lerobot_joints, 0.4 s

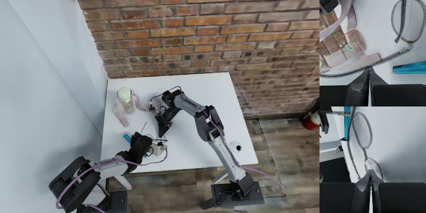R joints 30 156 129 -75 -59 -28, 310 30 16, -52 69 -50, 48 -24 -84, 0. L joints -48 84 26 18 -29 71, 300 144 74, 81 -17 -57, -54 17 -82, 0. Camera -98 46 1001, 51 -2 -86, -6 -100 -1
{"right_j1.pos": 30.1, "right_j2.pos": 155.7, "right_j3.pos": 128.5, "right_j4.pos": -74.9, "right_j5.pos": -58.9, "right_j6.pos": -27.5, "right_grip.pos": 0, "left_j1.pos": -48.0, "left_j2.pos": 84.3, "left_j3.pos": 25.8, "left_j4.pos": 18.4, "left_j5.pos": -28.5, "left_j6.pos": 70.9, "left_grip.pos": 0}

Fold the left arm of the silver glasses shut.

{"right_j1.pos": 30.0, "right_j2.pos": 155.8, "right_j3.pos": 127.2, "right_j4.pos": -74.3, "right_j5.pos": -55.2, "right_j6.pos": -28.1, "right_grip.pos": 0, "left_j1.pos": -58.0, "left_j2.pos": 95.6, "left_j3.pos": 35.2, "left_j4.pos": 19.2, "left_j5.pos": -35.1, "left_j6.pos": 62.6, "left_grip.pos": 0}
